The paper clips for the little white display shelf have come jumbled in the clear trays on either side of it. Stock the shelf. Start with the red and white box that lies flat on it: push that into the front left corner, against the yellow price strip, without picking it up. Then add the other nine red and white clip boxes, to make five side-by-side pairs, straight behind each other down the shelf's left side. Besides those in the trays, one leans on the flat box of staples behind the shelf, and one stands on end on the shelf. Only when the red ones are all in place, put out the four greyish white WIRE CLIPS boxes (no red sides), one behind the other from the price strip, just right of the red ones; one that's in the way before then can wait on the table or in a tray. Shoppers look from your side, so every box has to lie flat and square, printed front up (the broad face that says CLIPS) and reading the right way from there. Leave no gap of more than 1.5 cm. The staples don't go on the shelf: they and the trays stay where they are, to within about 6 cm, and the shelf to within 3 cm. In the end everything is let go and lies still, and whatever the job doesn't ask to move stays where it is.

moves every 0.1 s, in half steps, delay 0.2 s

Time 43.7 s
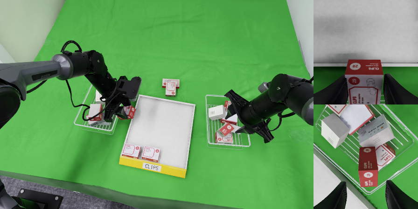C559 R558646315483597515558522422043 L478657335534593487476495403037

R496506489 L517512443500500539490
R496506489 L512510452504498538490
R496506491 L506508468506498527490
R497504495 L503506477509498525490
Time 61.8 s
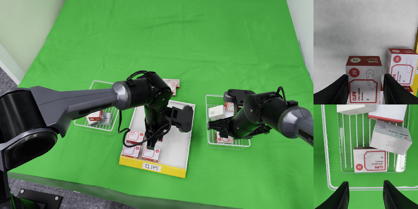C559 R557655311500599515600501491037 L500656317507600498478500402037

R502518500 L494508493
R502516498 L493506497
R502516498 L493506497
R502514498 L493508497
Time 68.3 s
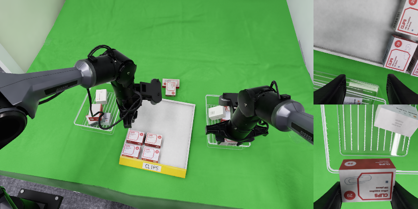C559 R554655303501600499600498497051 L478650333508600502506501400044

R483502459504494501490 L421496523496476501500
R485504456504492501490 L416498518496476501500
R485502458504492501490 L421500515494476501500
R489502459504494501490 L424504510494478501500
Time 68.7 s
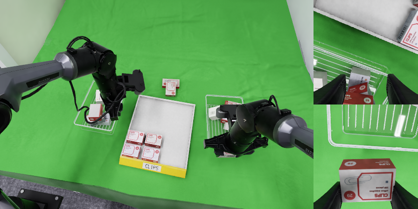C559 R553656295501600498600499501051 L466649337507600501517500402044

R490502463504494501490 L431506504494480501500
R491504469504496501490 L438506499494482501500
R491502475502496502490 L449504499494484501500
R493500485 L463502500496488501500
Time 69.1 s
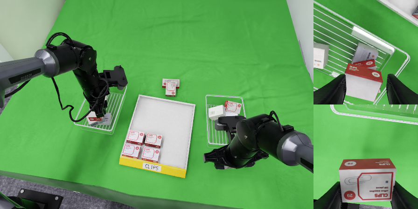C559 R551657287501600498600499506051 L453650338506600499531497405044

R494506493 L480502500498474500500
R493512497 L490502500498464500500
R494514501 L494500499498456500500
R494516501 L496500501498456500500
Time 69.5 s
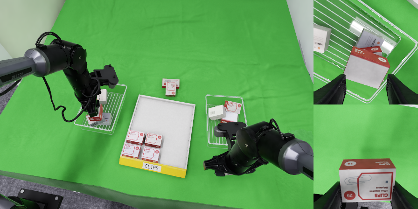C559 R551658284501600498600499507051 L449650338505600498538496408044

R496518501 L498500500498458500500
R496520499 L498500500498460500500
R496520499502500502490 L498500500498460498500
R496512501 L498500500500470498500
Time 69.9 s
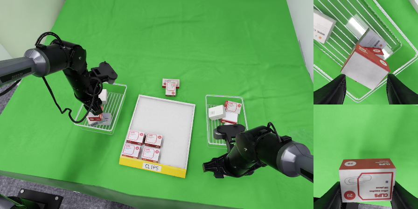C559 R551661284501600499600499507051 L448650337505600499558497418044

R496506501 L498500500498436500500
R497502503 L496500501498398500500
R497502503 L496500501496366501500
R497502503 L497500503496354501500
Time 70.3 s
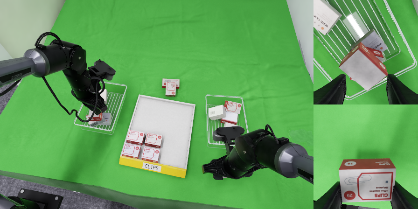C559 R551663283500600500600500507051 L448650336504600500581497442044

R497502503 L498500502498398500500
L499500504500446500500
L499500504502482500500
L499500504502494500500
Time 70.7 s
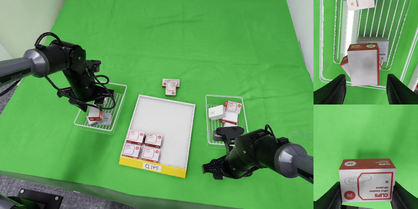C559 R551663284500600500600500507051 L448650335502600500600498499044

L497500505
L497500505
L499500504
hold
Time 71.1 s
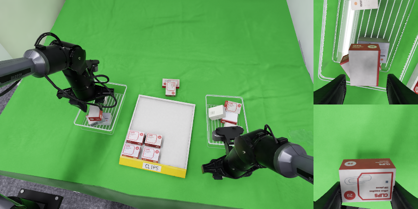C559 R551663284500600500600500507051 L448650335502600501600498501044

hold
hold
hold
R500516498 L500512502500502498510
R500530498 L500524502499502496510
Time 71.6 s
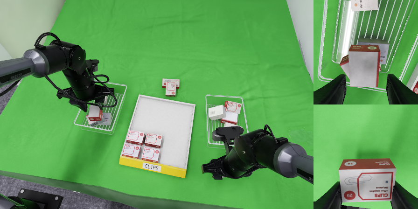C559 R551663284500600500600500507051 L448650336502600501600498502044

R502532498500498498490 L500528500499504496506
R502528498 L502532498
R502522500 L501532496
R504518499 L502532498
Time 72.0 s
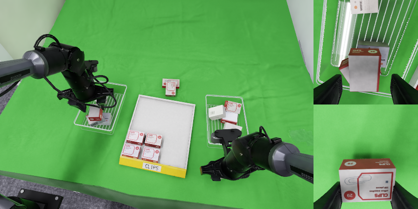C559 R550667283500600500600500506051 L448652336504600502600496502053

R504516499 L502530498
R506514499 L501528496
R506514499 L501528496
R506514499 L501528496
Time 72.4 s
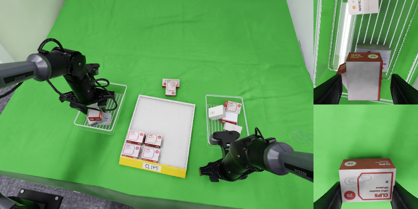C559 R550670283500600500600500506051 L448656336504600502600496501053

R506510499 L501522496
R506506499 L501516496
R506504499 L501512496
R506504499 L501510496
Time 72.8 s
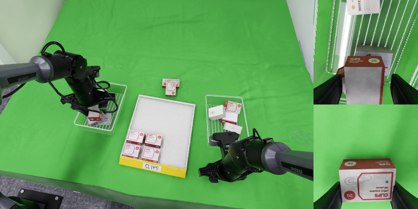C559 R550671283500600500600500506051 L448658336504600502600496501053

R506504499 L501508496
R504504499 L500504498
R504504499
R502502500
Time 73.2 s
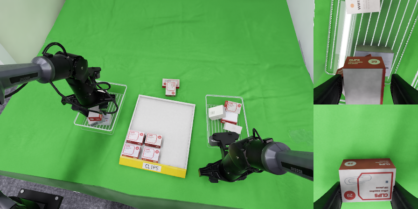C559 R550671283500600500600500507051 L448659336504600501600496500053

R502502500
hold
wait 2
R502502500498500500514 L500500500500500500475
R502502498498500500514 L500500500500500500475
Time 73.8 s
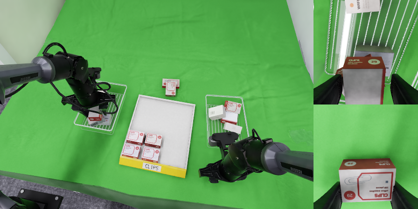C559 R550671283501600500600499508051 L448659336504600501600496500053

R502500500498500500510 L500500500500500500486
L500500500500500500492
L500500500500500500492
L500500500500500500492
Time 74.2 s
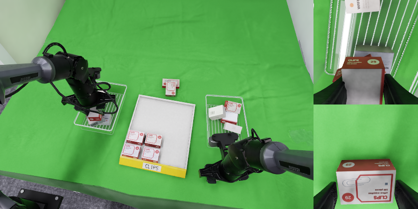C559 R550672283501600499600499508064 L448659336504600501600496500037

R498476500 L500466500
R498456502 L500432500
R498440502 L522424489501506487490
R497434505 L544428478503514475490
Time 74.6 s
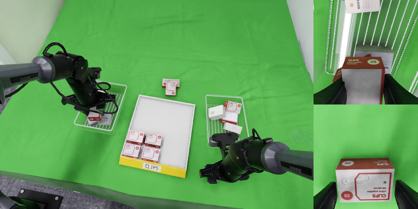C559 R551670283501600499600499508064 L448657335504600500600496500037

R479444507500514510500 L559438469503520467490
R463454510498526519500 L564444464503524465490
R450460513497532525500 L564444462505524464490
R444458516498536529500 L564444462506524462490
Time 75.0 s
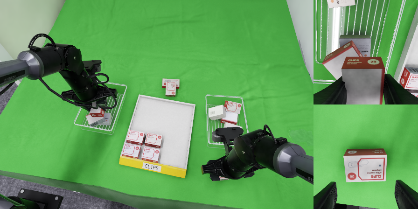C559 R549662283497600499600503503064 L456647333519598501598481492037

R441454519496536531500 L564440462510524461490
R437450522497536533500 L564438464512524461490
R435446522497534535500 L560434467514524462490
R436442524498534537500 L559432469516522462490
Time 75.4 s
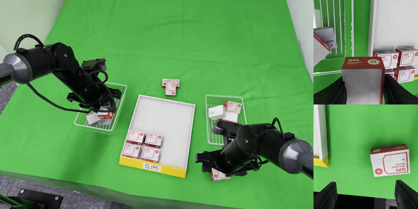C559 R541657285484599498598516487064 L464641327536593500592464481037

R436438526498532537500 L557428471518520461490
R434434528498530537500 L555428472520520461490
R435426530498528539500 L554424474522518461490
R435422530499528541500 L550424475523518462490
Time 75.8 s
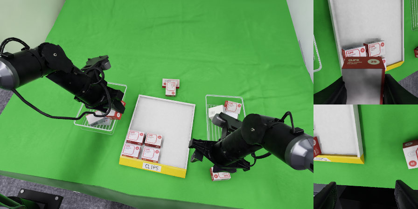C559 R530648289463593501588535468064 L474631322557582501578447467037

R437416530499526543500 L546420476525516462490
R437410530499524543500 L544420476527516462490
R441404531499522543500 L540418477527514464490
R443400530499520545500 L538416476529512463490
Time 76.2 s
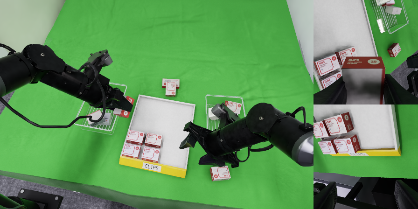C559 R520637293445583506573552456064 L481620318572569504562437454037

R445394530500520547500 L534414476529510463490
R449390529502518547500 L530414477529510463490
R453384528504516546500 L526412476531508463490
R456380526504514548500 L522410477531508465490
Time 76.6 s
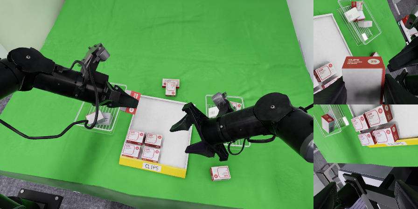C559 R513625297430571512557565449064 L486610316583555507548434443037

R460374523504512548500 L517408476533506464490
R463370520504510548500 L513410477533504464490
R471364518506508550500 L509410476533502464490
R475362516508506549500 L505410476533500464490
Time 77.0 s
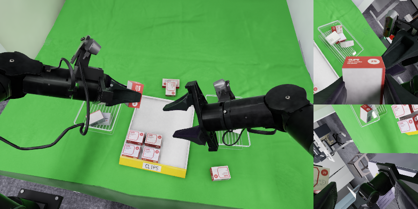C559 R505606302415549520532578446064 L490596313593534513533437429037

R482360510508506549500 L501408477534498466490
R485358505510504549500 L497408476534498466490
R492396500507502535500 L496434482524498477490
R495436497505500522500 L498460488513500485490
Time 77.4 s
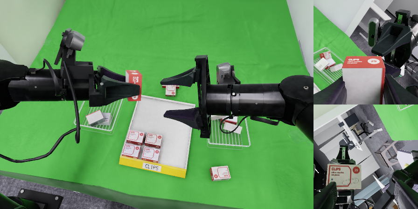C559 R502587306407526526509585448064 L491584311597515518523446419037

R497466495502498510500 L500480492505500493490
R497476495503498505500 L500486492
R497478495 L500486492
R497478495 L500486492
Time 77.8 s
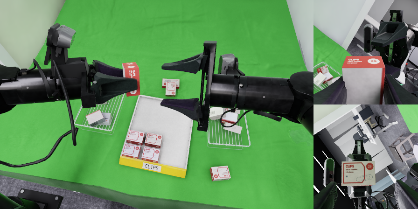C559 R502582306406519527503586449064 L490580310598509519521448417037

R499482494 L500488492
R499488496 L501492496
R500494498 L500496498
hold
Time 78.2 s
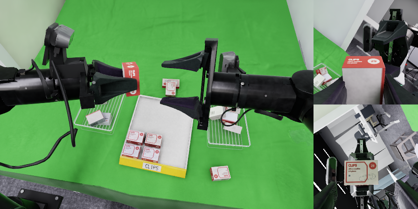C559 R501580305405517526502586450064 L490579309598508519520449416037

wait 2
R481498506498500500508
R464494512498500500508
R457494517
R469504517
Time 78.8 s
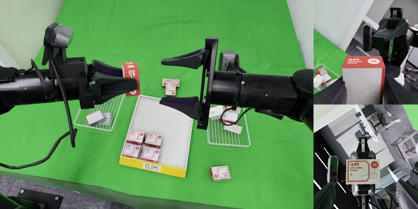C559 R499578305405516526501587450071 L490579309598508519520449416037

R475512518
R475514518
R475514516
R477514515
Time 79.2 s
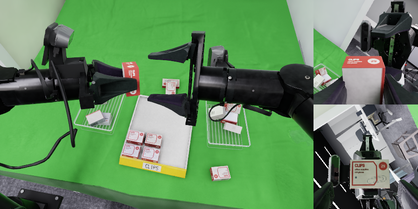C559 R495577307405516526501587450072 L490579309598508519520449416037

R479514515
R479514515
R481514514
R482514512
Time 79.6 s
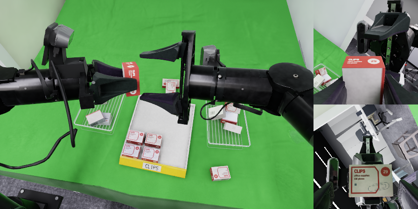C559 R491577308405516526501586450072 L490579309598508519520449416037

R488514511
R492512510
R496512509
R495512507
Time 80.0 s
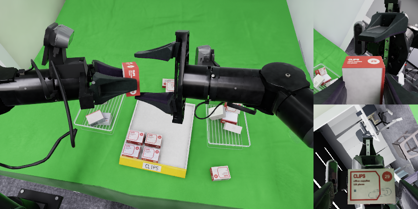C559 R490578308405516526501586449072 L490579309598508519520449416037

R495512507
R496512509
R497510507
R499506504
hold
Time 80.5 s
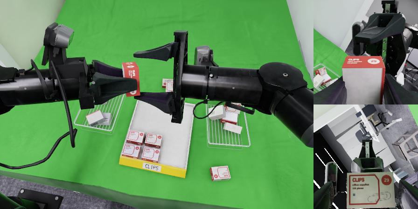C559 R489579309405517526501586449072 L490579309598508519520449416037

hold
hold
R500500500498500500472
R500500500498500500472
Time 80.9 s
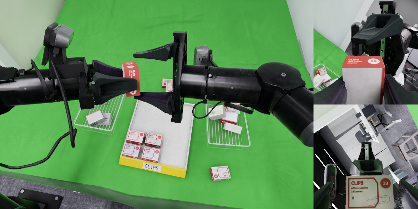C559 R489579309405517527501586449072 L490579309598508519520449416037

R500500500498500500484
hold
hold
hold
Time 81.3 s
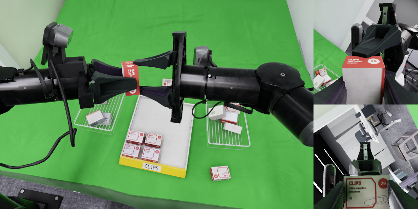C559 R489579309405517526501586449046 L490579309598507519520449416037

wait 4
L502502500500502500514
L502500500500502500513
L500500500500500500509
hold
hold
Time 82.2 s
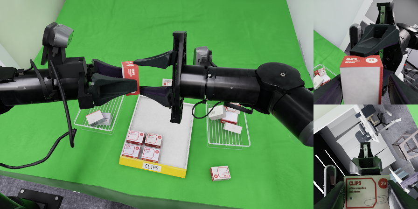C559 R489579309405517526501585448046 L490578309598507518519449416048

hold
L484500499
L466498495
R515498495 L453496490
R532494489 L448498485
R546492484 L466522493492502510500
